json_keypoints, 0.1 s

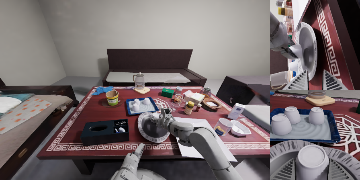R 568 -143 70, 81 17 -57, 21 -98 0, 62. L 322 -17 86, 82 -38 -43, -38 18 -91, 27. Base. Camera 36 24 624, 87 0 -50, 1 -100 1
{"right": {"points": [471.1, -163.3, 138.3, 559.3, -102.5, 70.4, 576.4, -182.5, 70.3]}, "left": {"points": [223.7, 29.3, 137.4, 313.0, -12.4, 65.1, 331.1, -20.9, 107.6]}, "base": [0.0, 0.0, 0.000]}

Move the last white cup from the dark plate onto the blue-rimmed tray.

{"right": {"points": [497.5, -155.8, 150.9, 586.7, -98.0, 83.1, 602.3, -174.0, 83.2]}, "left": {"points": [223.9, 29.2, 137.3, 313.0, -12.4, 64.3, 331.6, -21.3, 108.2]}}
